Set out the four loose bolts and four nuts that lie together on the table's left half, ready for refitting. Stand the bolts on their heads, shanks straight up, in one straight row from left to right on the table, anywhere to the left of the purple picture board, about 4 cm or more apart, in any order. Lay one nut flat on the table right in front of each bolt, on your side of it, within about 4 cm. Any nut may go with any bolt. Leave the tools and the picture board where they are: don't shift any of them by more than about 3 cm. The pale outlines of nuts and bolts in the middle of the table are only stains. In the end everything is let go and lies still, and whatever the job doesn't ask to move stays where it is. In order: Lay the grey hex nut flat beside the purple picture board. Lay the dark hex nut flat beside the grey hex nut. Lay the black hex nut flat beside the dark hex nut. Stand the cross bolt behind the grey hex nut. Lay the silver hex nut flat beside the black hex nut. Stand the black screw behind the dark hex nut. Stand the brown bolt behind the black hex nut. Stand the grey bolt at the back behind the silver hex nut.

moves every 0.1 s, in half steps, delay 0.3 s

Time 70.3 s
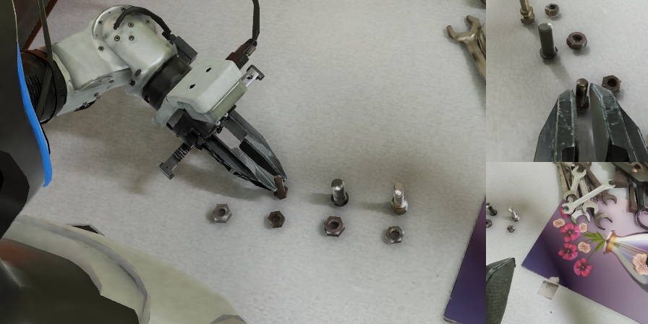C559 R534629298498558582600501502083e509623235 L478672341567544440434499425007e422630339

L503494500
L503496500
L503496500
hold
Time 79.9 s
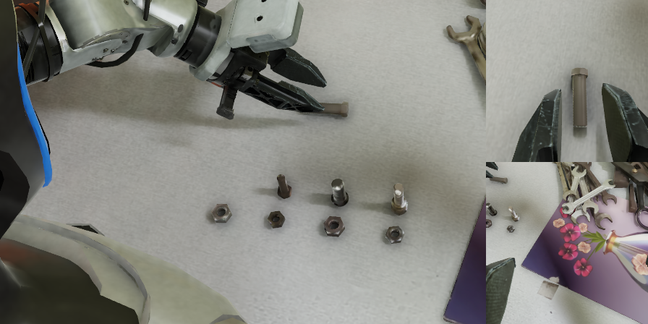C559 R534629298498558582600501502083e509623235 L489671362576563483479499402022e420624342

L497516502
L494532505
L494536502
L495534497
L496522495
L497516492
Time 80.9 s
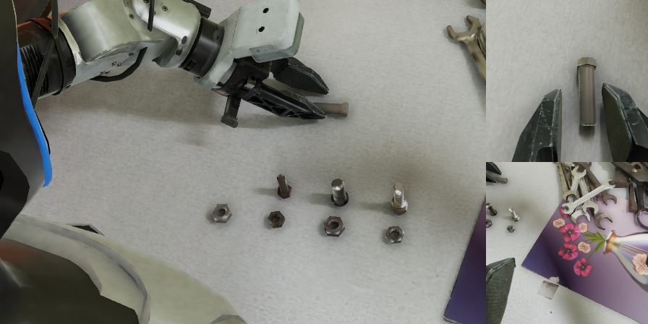C559 R534629298498558582600501502083e509623235 L489675363577562484480499402022e422626341

L496504495501500502490
L498504497501500502490
L498482497500500503490
L499460498
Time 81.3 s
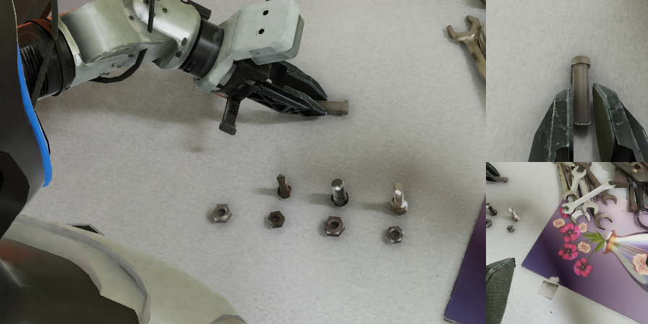C559 R534629298498558582600501502083e509623235 L489675363577562484480499402011e422626341

L497452492513508500490
L497458487527514499490
L488466481554528504490
L483470475573538506490
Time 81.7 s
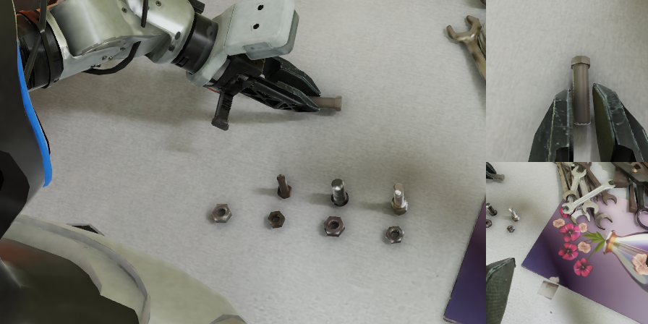C559 R534629298498558582600501502083e509623235 L488672363575564484479500402011e419624342

L479472470583548508490
L478476472586550512490e461476495
L476480473586552516490e469480496
L476482476588554518490
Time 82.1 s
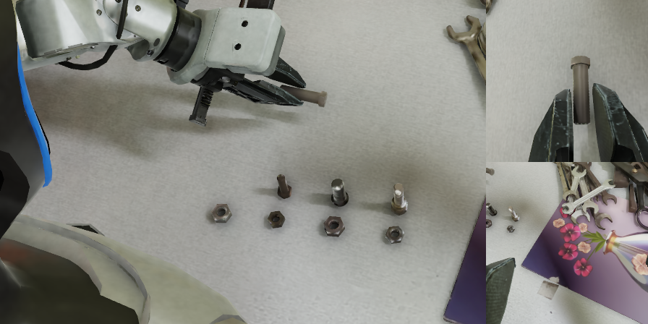C559 R534629298498558582600501502083e509623235 L485667361572569492467524409011e412619343

L474484483586554522490
L474490477584556526490
L473494475582556530490
L471496479580556531490
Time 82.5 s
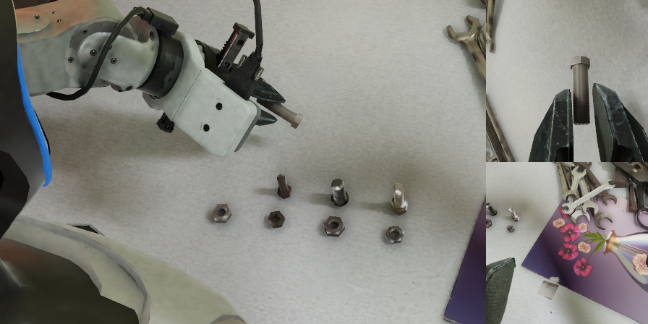C559 R534629298498558582600501502083e509623235 L479664355564576509435559452011e406614343

L471500479578556535490
L468504479577556539490
L470508478575556543490e510510503
L470512478572556546490e515516503
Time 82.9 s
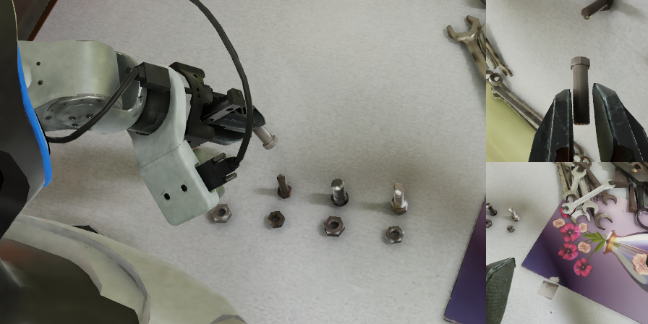C559 R534629298498558582600501502083e509623235 L474663351555580525417555508011e405610343

L475516481559548540490
L479518486549540533490
L488524491528522519490
L495528497512510509490
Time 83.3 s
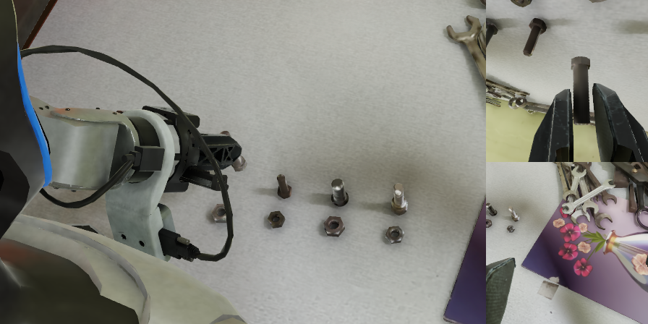C559 R534629298498558582600501502083e509623235 L469665347545579540416524549011e407610344

L497522500
L498512501
L502504499
hold
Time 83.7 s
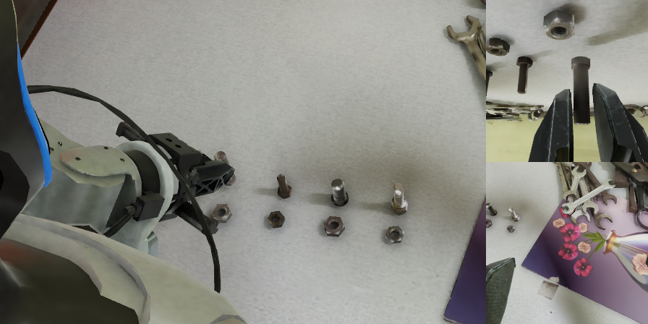C559 R534629298498558582600501502083e509623235 L466669346541577549424500565011e410613344

L500502497
L499502496
hold
hold
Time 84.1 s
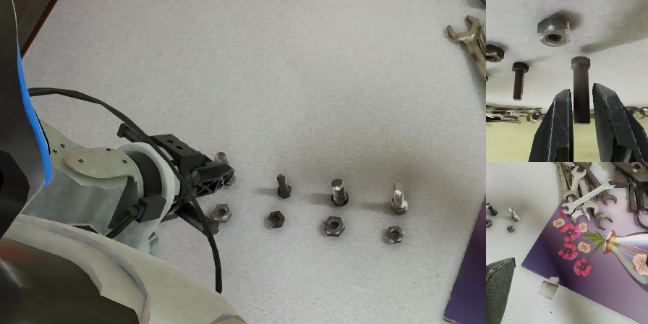C559 R534629298498558582600501502083e509623235 L466670346541577549424499565011e410614344

hold
hold
L502506499499502498490
L502514499498500497490
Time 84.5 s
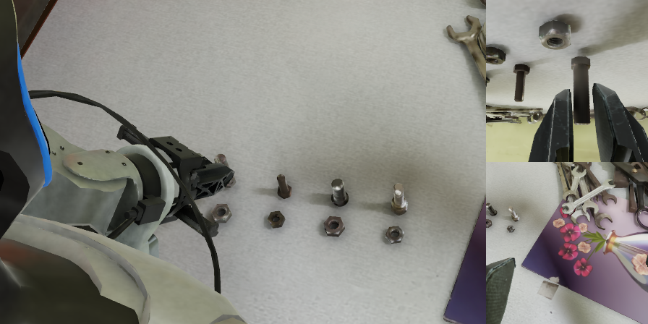C559 R534629298498558582600501502083e509623235 L466670346541577549424499565011e410614344

L500512500
L500506503
L498504501500500500518
L498504501500500500518
L498502501501500502514
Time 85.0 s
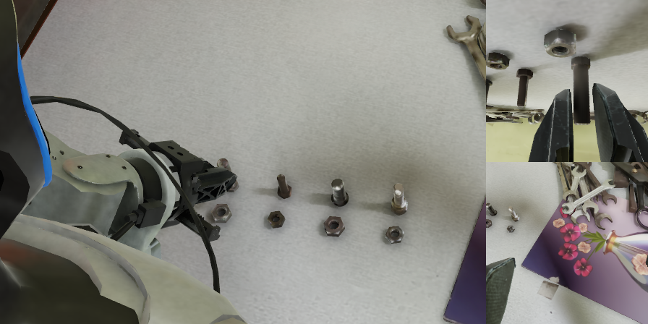C559 R534629298498558582600501502083e509623235 L467671345543576548424502565011e410615344

hold
hold
hold
hold
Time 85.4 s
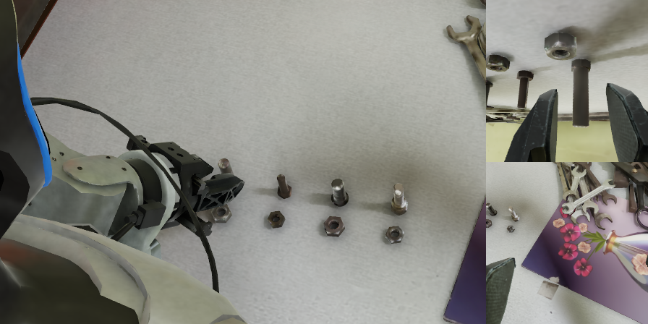C559 R534629298498558582600501502083e509623235 L467672345543576548424502565027e410615344

L496488495
L494476492
L490462485499502498506
L486454483497502500506
L478442472480500516520
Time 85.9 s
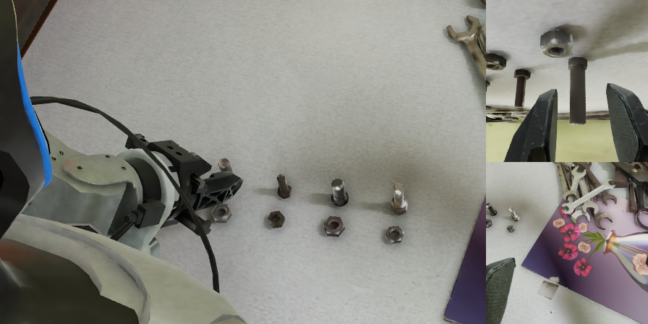C559 R534629298498558582600501502083e509623235 L466671346543576549424501565028e409614344

L475432461461502531517
L470444455448502541529
L466464450445500543521
L477486462461500528511e503474500
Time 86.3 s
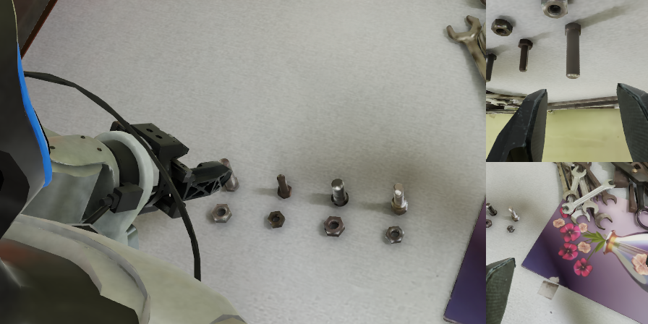C559 R534629298498558582600501502083e509623235 L464661344540579546424500565044e408607345

L488496479479498512500e497500500
L497500492491498502500
L501496502
hold
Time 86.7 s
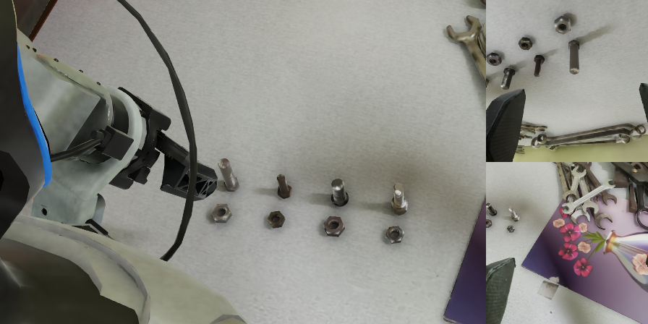C559 R534629298498558582600501502083e509623235 L460654338523594524425501566069e409594346

L502498503
hold
hold
hold
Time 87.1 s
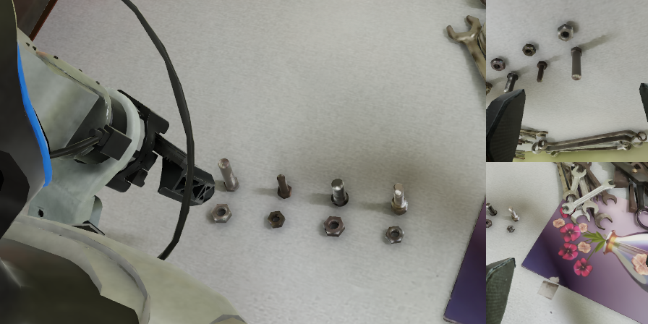C559 R534629298498558582600501502083e509623235 L459654337522595522425502566069e409595345

hold
hold
hold
hold
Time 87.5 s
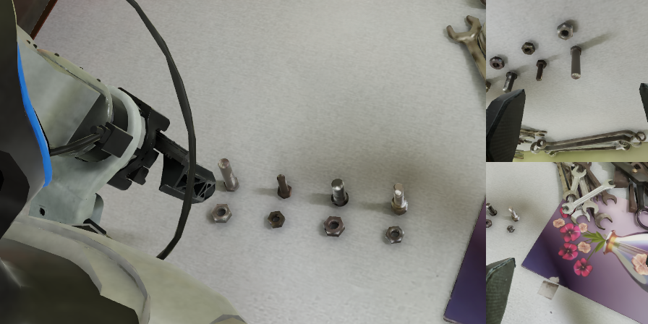C559 R534629298498558582600501502083e509623235 L460654338522595522424502565069e409595345

hold
hold
hold
hold
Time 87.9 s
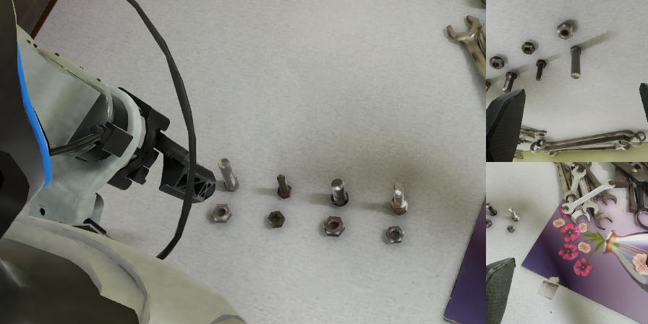C559 R534629298498558582600501502083e509623235 L460654338522595522424502565069e409595345

hold
hold
hold
hold
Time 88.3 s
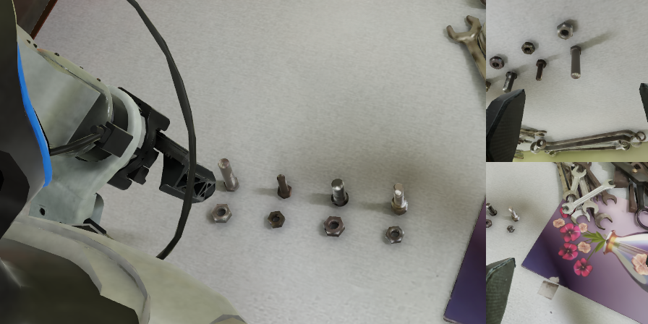C559 R534629298498558582600501502083e509623235 L460654338522595522424502565069e409595345

done
